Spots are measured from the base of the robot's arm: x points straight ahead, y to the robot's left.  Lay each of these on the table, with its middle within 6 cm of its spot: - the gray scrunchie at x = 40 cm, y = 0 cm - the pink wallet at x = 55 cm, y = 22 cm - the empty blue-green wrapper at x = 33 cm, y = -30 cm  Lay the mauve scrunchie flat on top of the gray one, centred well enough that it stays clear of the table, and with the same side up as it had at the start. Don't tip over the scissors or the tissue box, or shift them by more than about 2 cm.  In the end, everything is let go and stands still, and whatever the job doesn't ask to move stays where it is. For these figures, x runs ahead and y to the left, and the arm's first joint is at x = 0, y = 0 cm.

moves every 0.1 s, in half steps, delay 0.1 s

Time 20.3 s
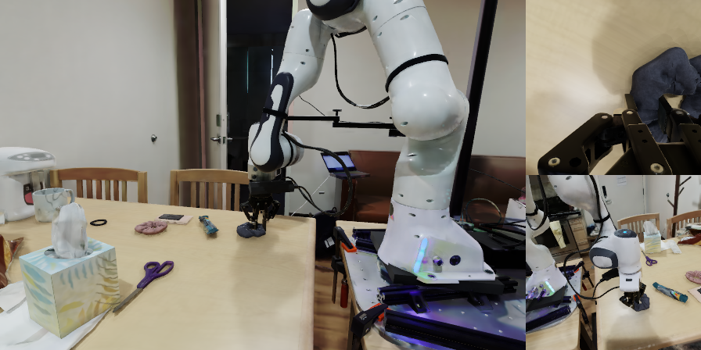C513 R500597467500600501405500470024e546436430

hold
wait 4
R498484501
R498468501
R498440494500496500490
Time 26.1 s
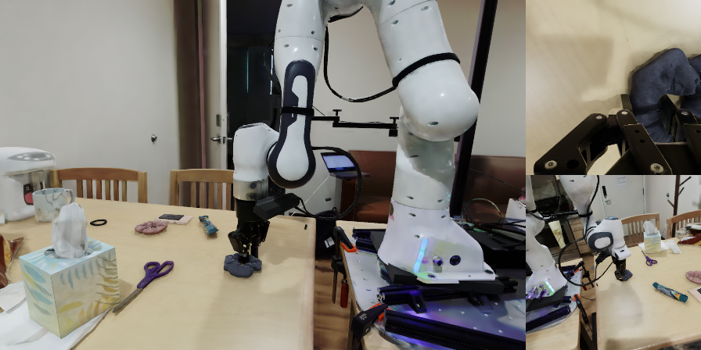C513 R494596417500600501438501421037e542431410

R504480499500500500506
R504466499
R502440499
R501420504
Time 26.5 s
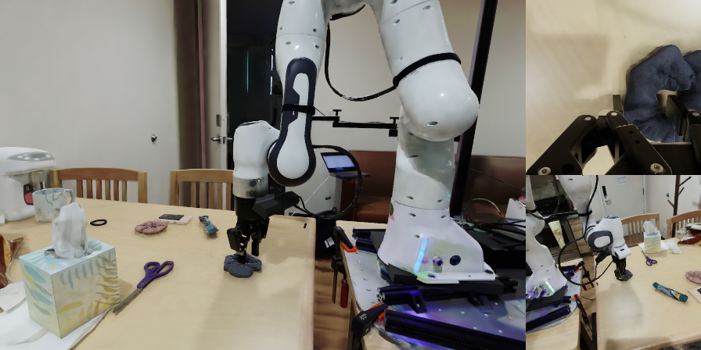C513 R493594417499600501438500421047e544430410

R484416516499500496514
R470418525499500496514
R449442531499498496511
R430464536
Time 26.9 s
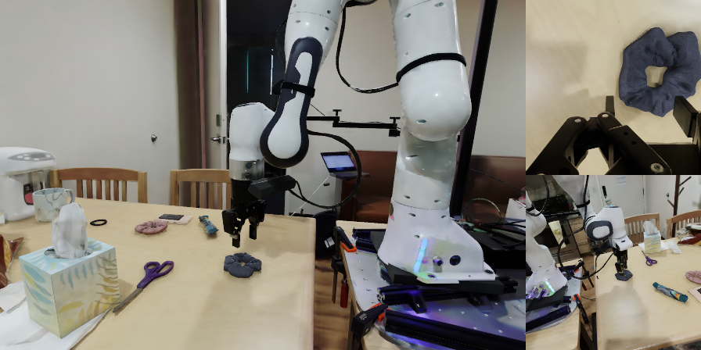C513 R489583419498600501437500422061e552425408

R421482535496498495500
R413498535496500493500
R408508535494500494500
R406518535494500494500
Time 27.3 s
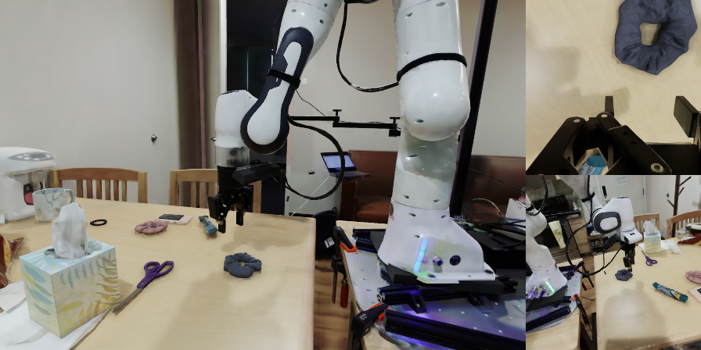C513 R479577425498600503437501422061e553424409

R405522538494500494500
R404524540494500494500
R406524540494500494500
R404524540494498494500
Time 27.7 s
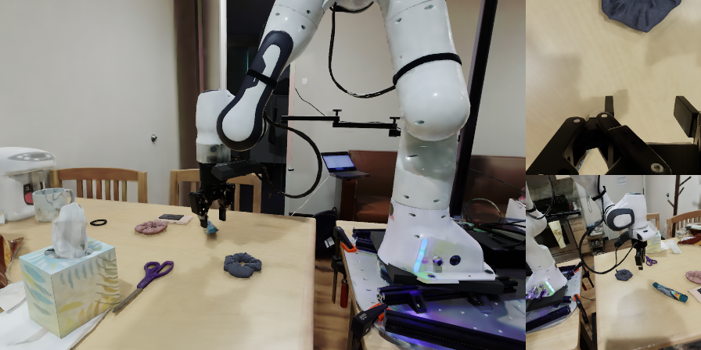C513 R466576430498600503437501423061e547428412

R404524540494498494500
R405526538494498494500
R405526538494500494500
R403528538494500494500
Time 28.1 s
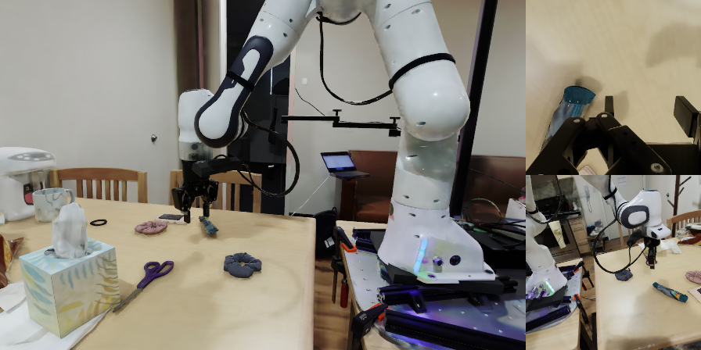C513 R453576437498600503436501423061e540434416

R404528536494498494500
R403528536494498494500
R402530535494498494500
R404530534494498494500
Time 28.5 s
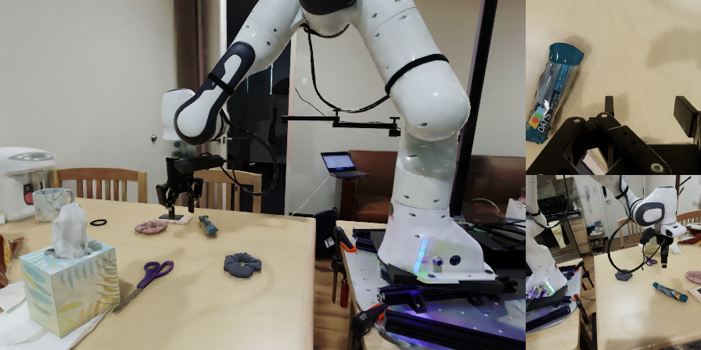C513 R440576443498600503436501423061e534440419

R403532532494498494500
R401532533494500494500
R403534532494500496500
R409536530494498496500
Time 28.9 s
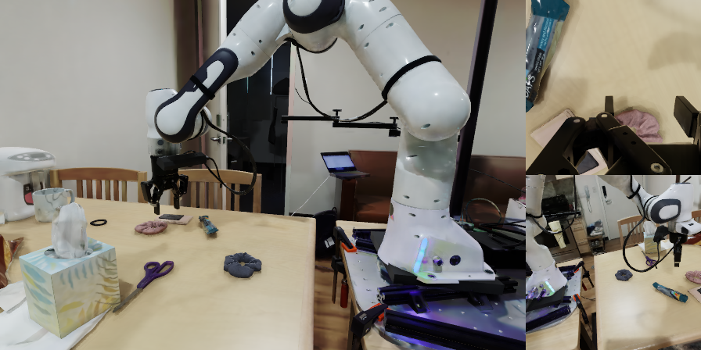C513 R427575450498600503435501424061e527449422

R420538524492498494500
R431540521492498494500
R442540515492498494500
R453538509492498496500
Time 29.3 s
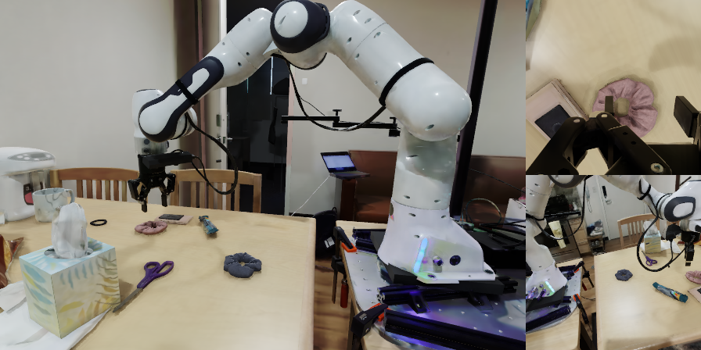C513 R416576455498600504435502424061e522458424

R461538504492498496500
R475534500492498494500
R480536498492498494500
R484538497492498494500
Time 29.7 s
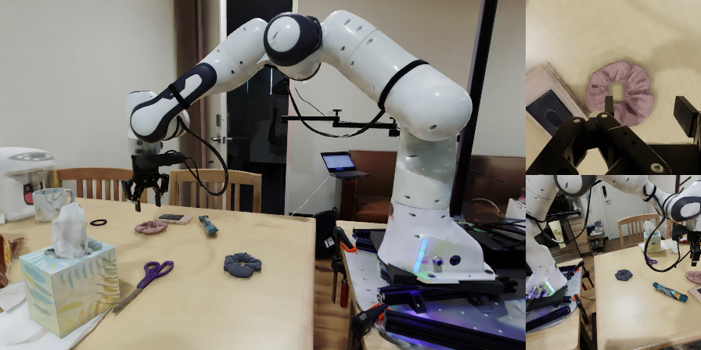C513 R411577457498600503435501424061e518465425

R484540497492498496500
R486542496492498496500
R488542496492498494500
R494538494492498494500
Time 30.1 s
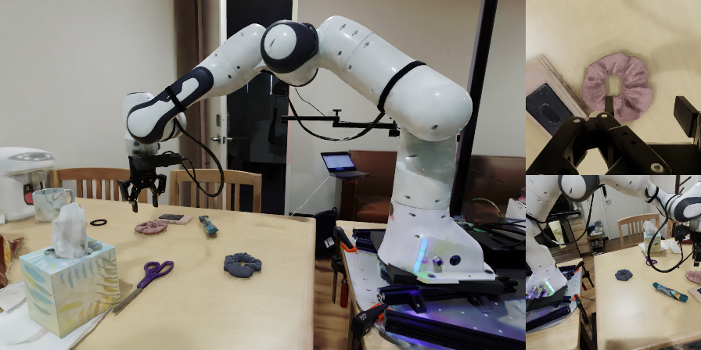C513 R408578458498600503435501424061e517468425

R497534492494498494500
R501532491494498494500
R503532491492498494500
R505530490492498496500
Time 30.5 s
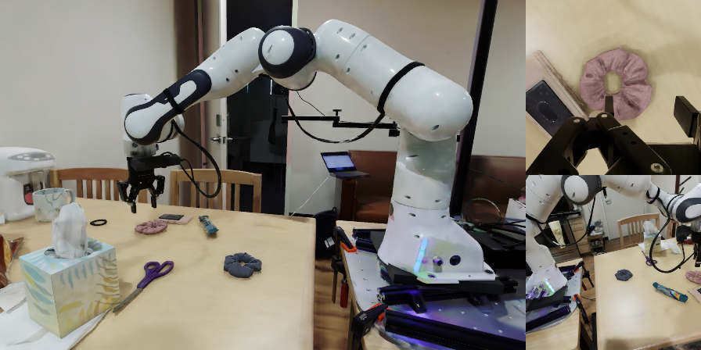C513 R407578458498600504435502424061e516470425

R505532490492498496500
R506528492494498496500
R503520495
R499508496
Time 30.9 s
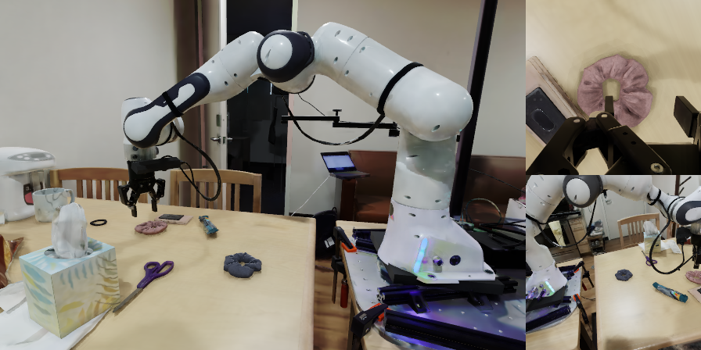C513 R408582457500600501436501423061e515472425

hold
R500496500
R501496502
R503498501
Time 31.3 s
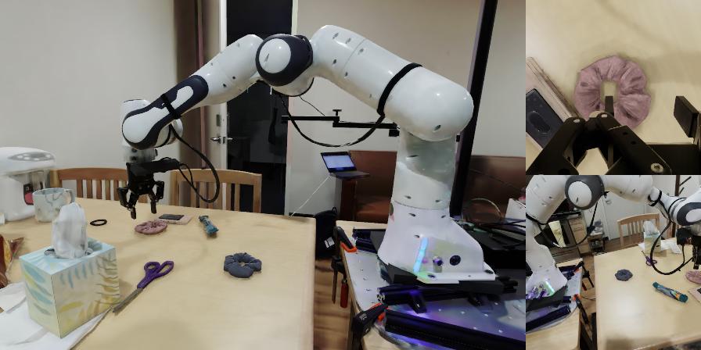C513 R407583457500600500436500423061e515474425

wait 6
R499510503
R496520508
R492534509
R489546510
R486550509
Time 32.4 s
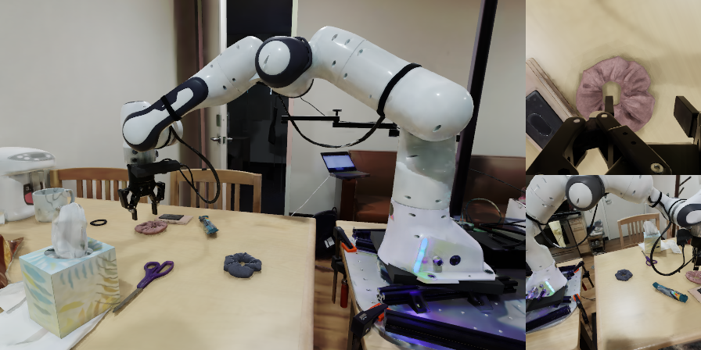C513 R408585458501600500436501423061e514476425

R485548507
R485534505
R485528505
R485524505
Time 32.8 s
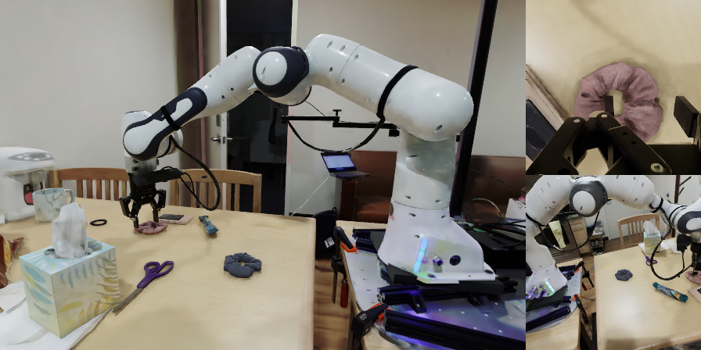C513 R408591458502600499436501423061e513480426

R485522505
R485518505
R483520506
R483522506502502506500
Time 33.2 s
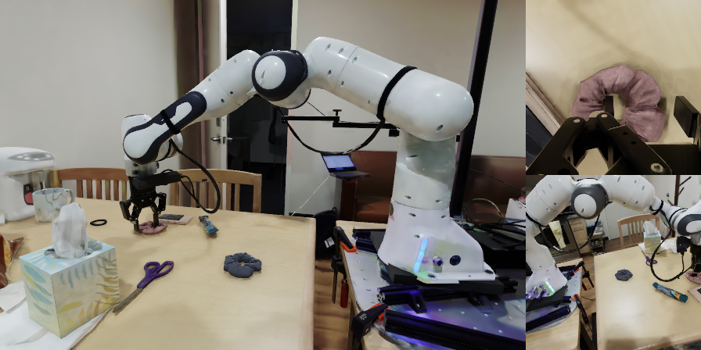C513 R409593458503600499436501423061e513482426

R483524506502502506500
R483522506502500506500
R483516506502500506500
R481510506503500508500
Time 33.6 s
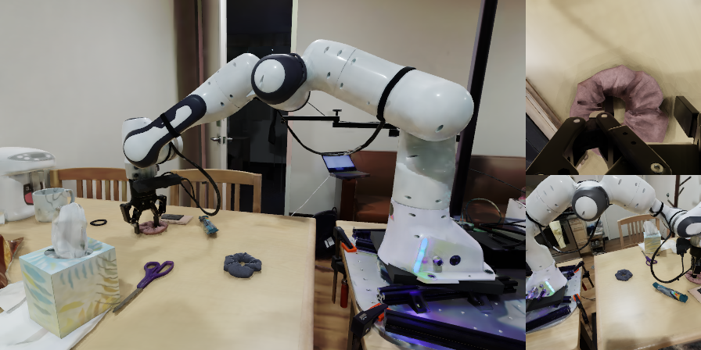C513 R409596458503600499436501423061e513484426

R481506506503500508500
R483506506503500508500
R483506506502500506500
R487506504
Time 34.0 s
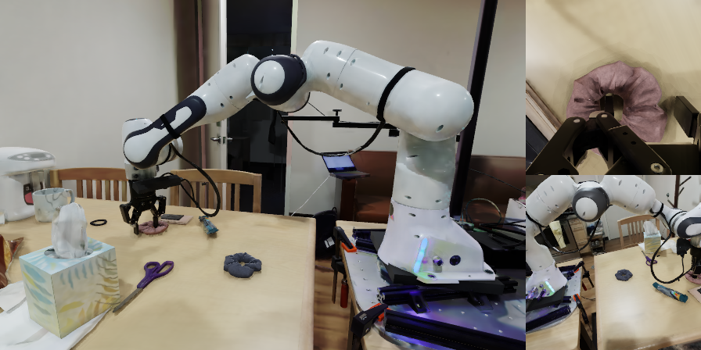C513 R408596458502600499436501423061e512485426

R491506503501500504460
R492504503501500502460
R496502501501500502460
R498498501500500500460
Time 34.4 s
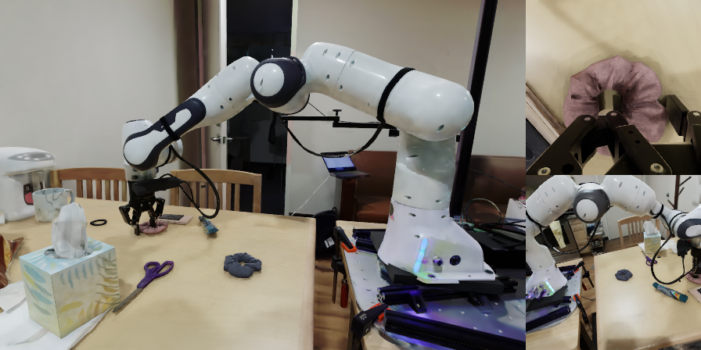C513 R406597459500600500436500423043e512486426

R500498500500500500462
R502500499500500500465
R502500499499500498465
R502484499499500498465
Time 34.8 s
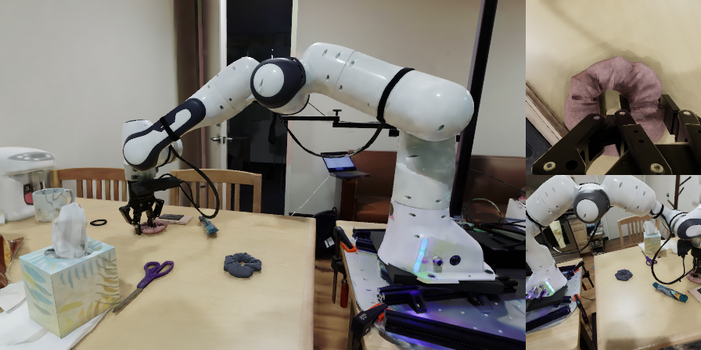C513 R406597459500600500436500423035e512486426

R502468499
R507440496499504498490
R515416493
R537408479499510496490
R564408464498512494490
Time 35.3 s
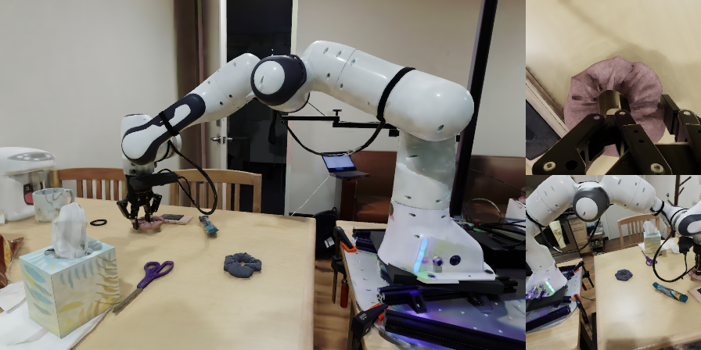C513 R403591459497600501435499424034e513483425

R594430448499516492466
R613450440499518492477
R620468437500518494482
R625478433500518494482
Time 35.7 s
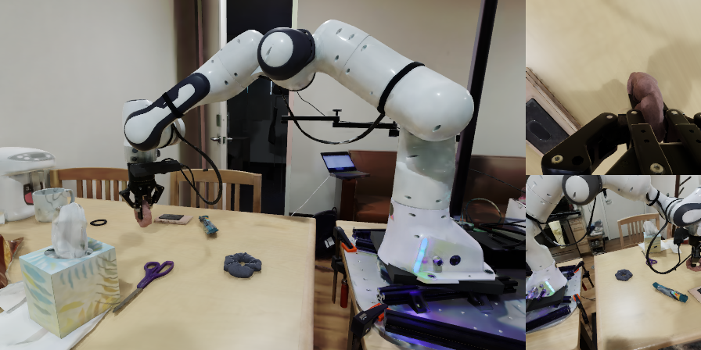C513 R411582453499600500431499428017e517468423

R627482433501518496482
R625482431501518497484
R624480429501518497491
R622478430501518497491
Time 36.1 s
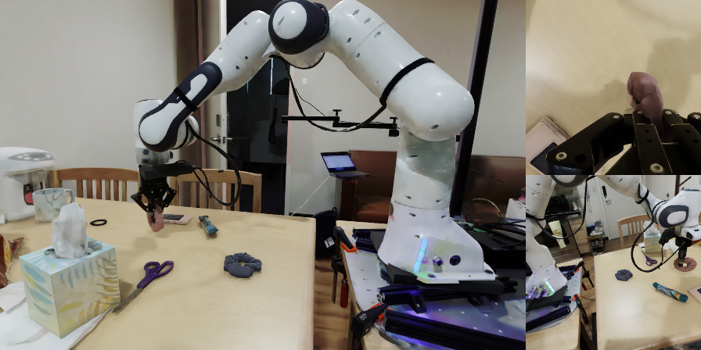C513 R422583447500600500426500433008e521456421

R618476431502518499491
R616476430500518500491
R616476430500516500491
R614476431502516499491
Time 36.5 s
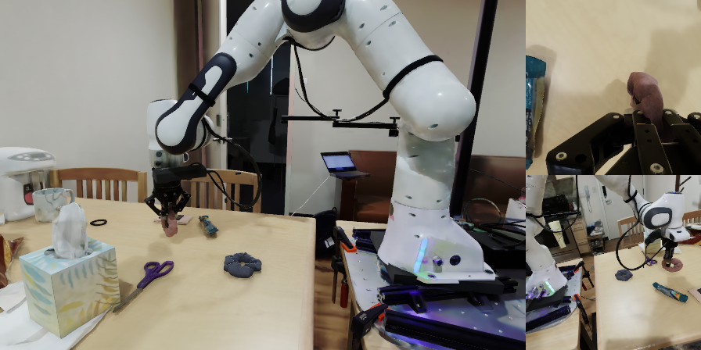C513 R435583439500600500421500439008e527447417

R612476431502516499491
R611476429503516501491
R608476431503516501491
R608478431501516502491
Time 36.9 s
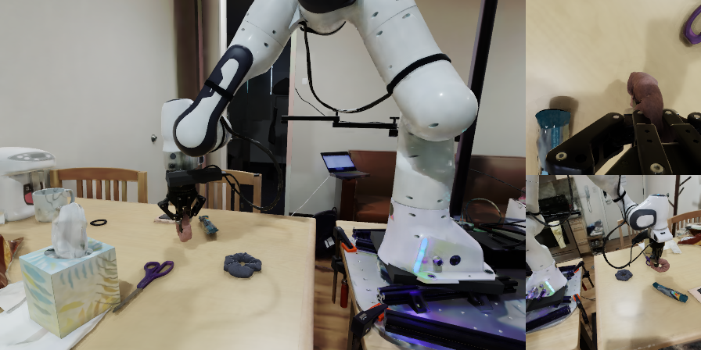C513 R448583430501600500417501445008e533439413

R608478431501516502491
R604476432501516502491
R604476432503516501491
R604476432503516501491
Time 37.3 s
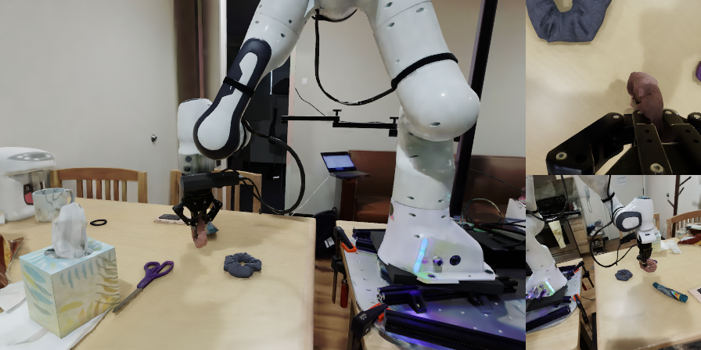C513 R461583422501600499413501451008e539433409

R599476436503514501491
R578478449501510502491
R568478457501508502491
R557480462501508502491
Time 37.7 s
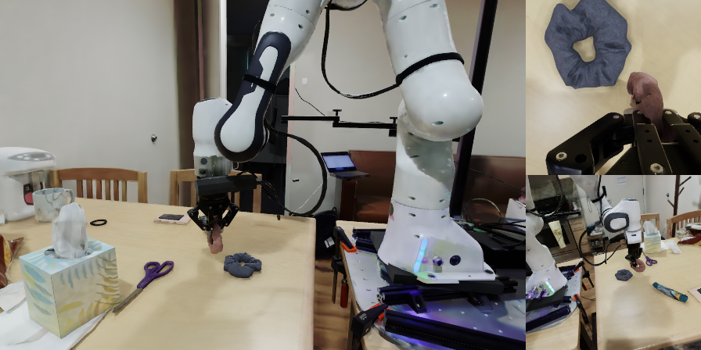C513 R472582415501600500410501456008e544429405

R551482464501508502491
R547484463501508502491
R540484468501506504491
R535486472
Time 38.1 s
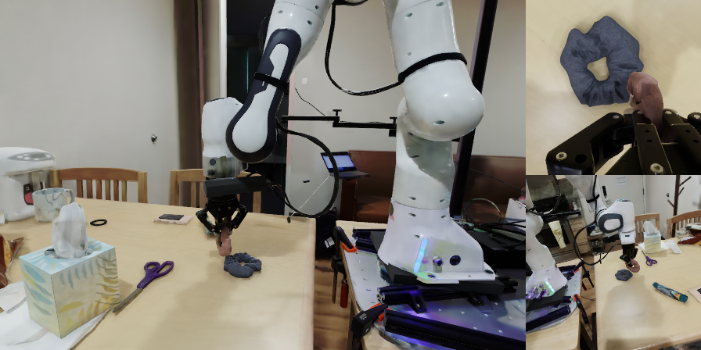C513 R478582411501600499408501460008e547427404

R531488473503504501491
R530488475
R528490476503504501491
R526490477
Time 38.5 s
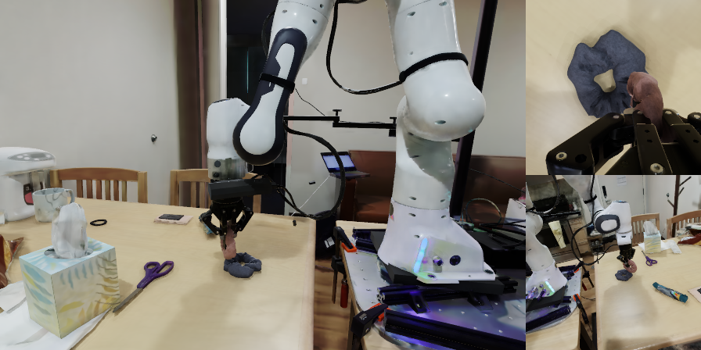C513 R481583409502600499408501462008e548426403

R523488482
R520486485
R515484487
R513484489
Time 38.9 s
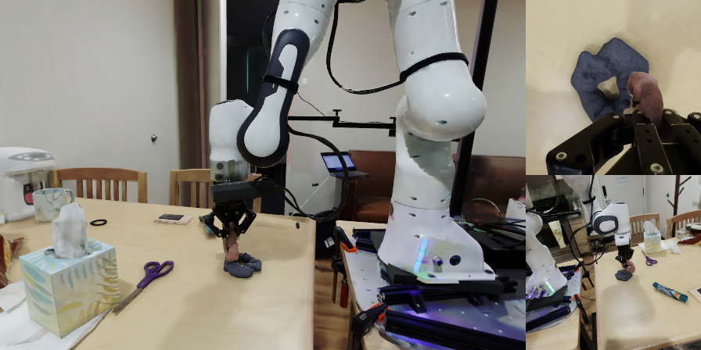C513 R482584408502600500407501463008e548426402

R513484487
R513484487
R511484490
R508488493
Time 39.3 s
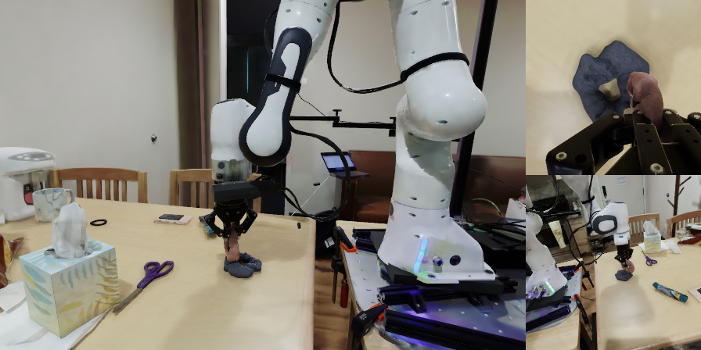C513 R483583407501600500407501463008e549425402

R503492497
hold
hold
R498504501
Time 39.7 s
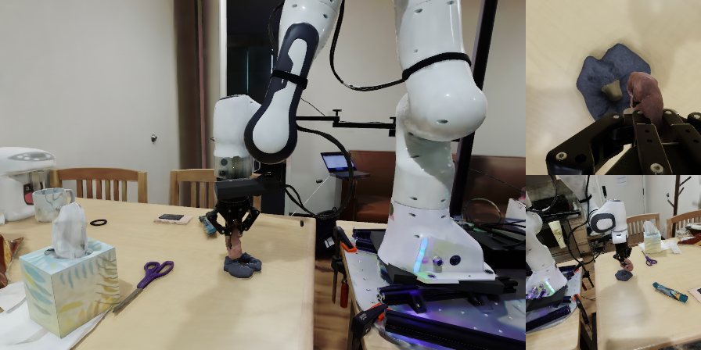C513 R484581407500600501407501463008e552424401

R498504501
R498504501
R498504501
R498504501
R498504501
R498504501
R498504501
R501502502503490489491
R505496503505478477491
R508492506510470467491
R504488505513464464491
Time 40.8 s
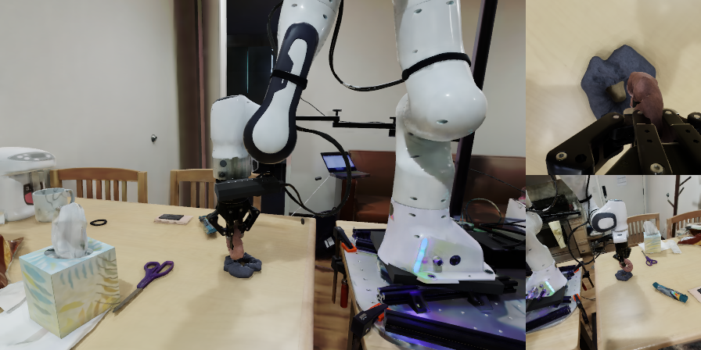C513 R485581407506600503410506458008e551424401

R504488505515462463491
R506490504517460461491
R510494505517460461491
R510496505519460462491
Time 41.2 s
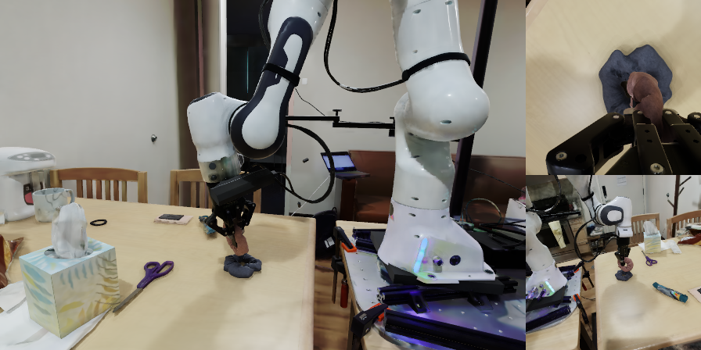C513 R487579408521597513421525444008e549425400

R511498507522460463491
R511500507523460463491
R509500508526460464491
R509500508527462466491
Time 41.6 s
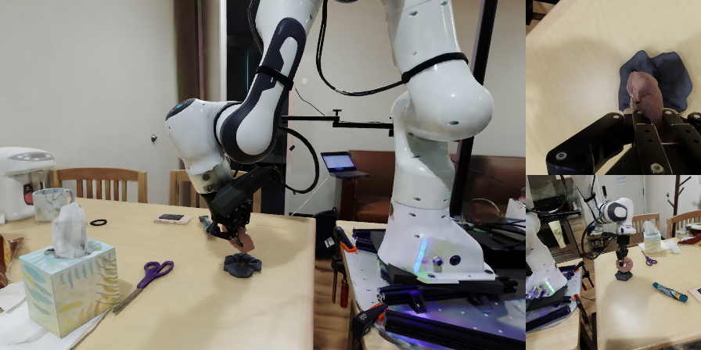C513 R490579408533590529439544434008e544428397

R507498508529462467491
R509498508530462469491
R509496508532462470491
R508496506533462472491
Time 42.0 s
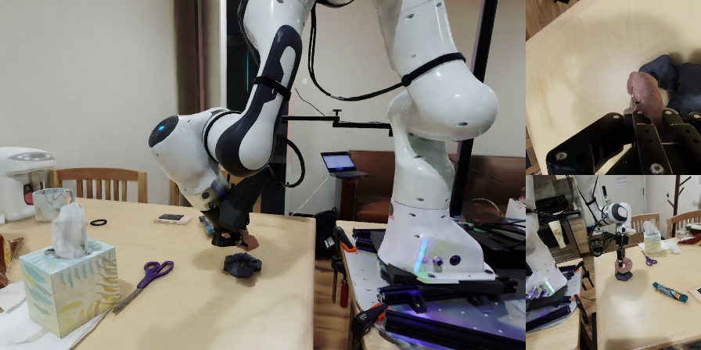C513 R492579410538579548460561431008e539432393

R508494506535464474491
R508494506537464477491
R503494503529476484491
R499494503518486490491
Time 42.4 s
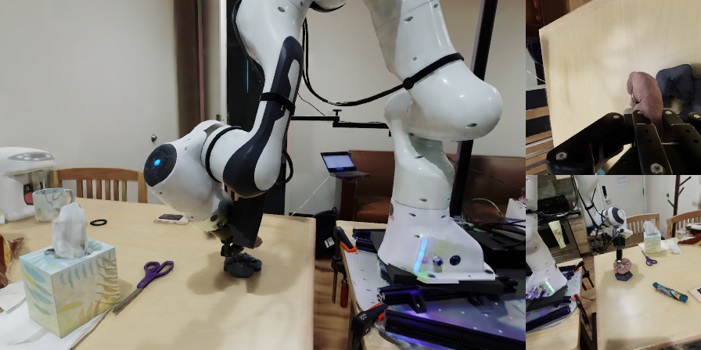C513 R494579410535566566481575436008e534435388

R495492504511494494491
R494490506507498496491
R496488506505500496491
R497490505505500496491
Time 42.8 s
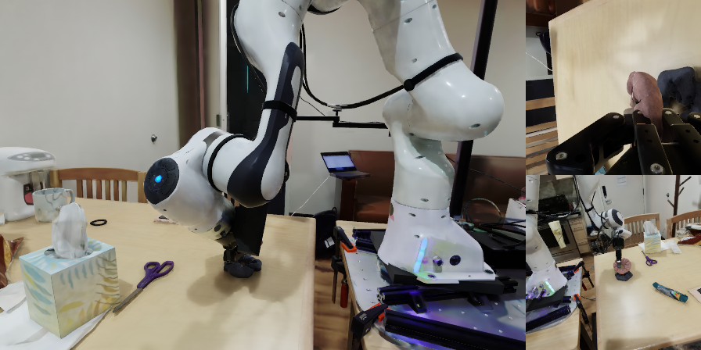C513 R494580410534562571485578439008e533437385

R499494503
hold
hold
hold
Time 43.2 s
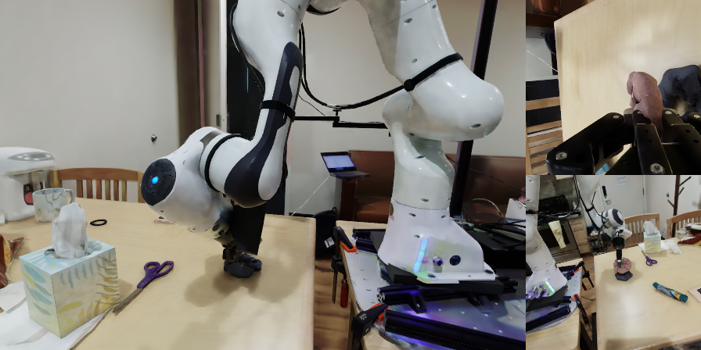C513 R494579411534560572486579440008e533438385

hold
hold
hold
hold
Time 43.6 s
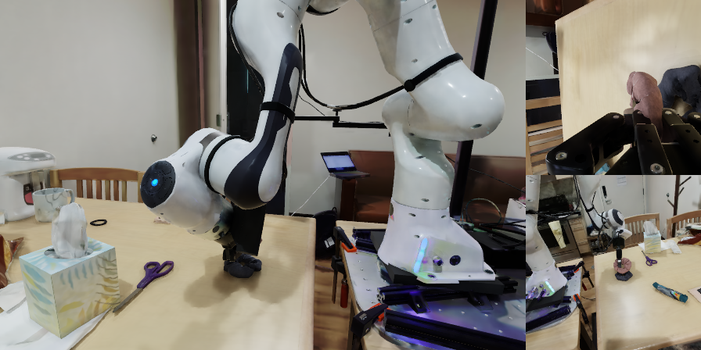C513 R494579411534560572486579441008e532438385

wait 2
R501506497
R503512497
R503518497
R503524497
R501526496
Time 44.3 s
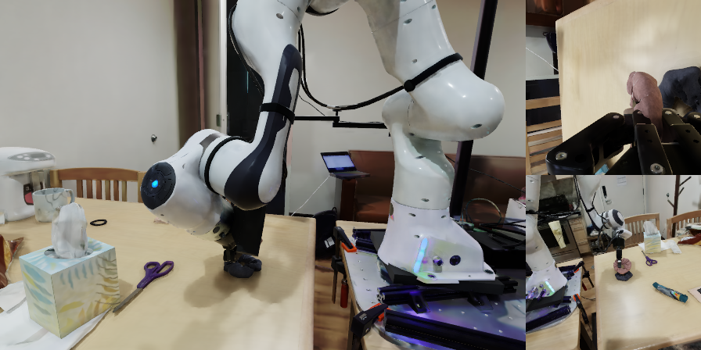C513 R494579411535560572487579441008e532438385

R499528496
R496530495
R496526495
R496522495
